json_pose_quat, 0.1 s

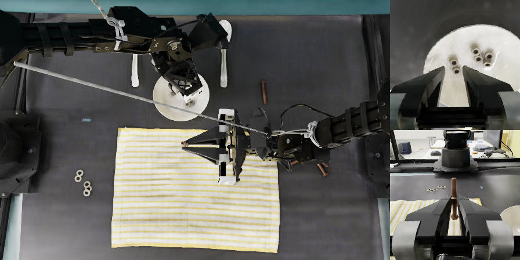R 1 26 106, -1 100 2, 100 1 -1, 4. L 167 61 39, -1 -1 -100, -80 -60 1, 22. Camera -162 6 797, 27 1 -96, 2 -100 -1
{"right": {"position": [0.001, 0.026, 0.106], "rotation": [0.509, -0.495, -0.495, -0.501], "gripper": 0.004}, "left": {"position": [0.167, 0.061, 0.039], "rotation": [0.005, 0.893, -0.449, -0.002], "gripper": 0.022}}

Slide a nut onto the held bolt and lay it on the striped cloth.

{"right": {"gripper": 0.000}, "left": {"position": [0.167, 0.062, 0.034], "rotation": [0.005, 0.894, -0.447, -0.003]}}
